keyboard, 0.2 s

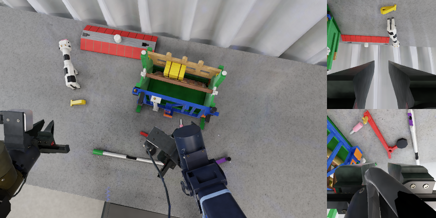R 13 659 40, -37 86 36, -56 10 -82, 25. L -285 535 74, 5 67 74, -100 0 7, 22. Camera 768, 1 98 21, 100 -1 0

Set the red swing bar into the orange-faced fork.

R> a27 f26 w14 k1 q5 j1 x1 L> a27 r16 s20 k3 q4
